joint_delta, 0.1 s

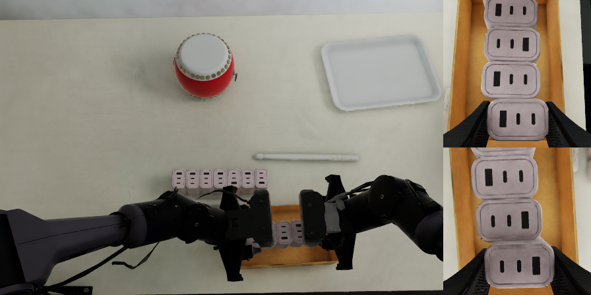R joints 8 81 -30 30 44 -100, 173 -179 95, -2 33 -94, 100 7 1, 43. L joints -63 100 -52 -39 19 58, 150 -59 94, 4 -55 -84, -100 -9 1, 43. Camera 17 -13 858, 38 3 -93, 5 -100 -1

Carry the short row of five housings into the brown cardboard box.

R511553528568452426490 L499544501364440639490
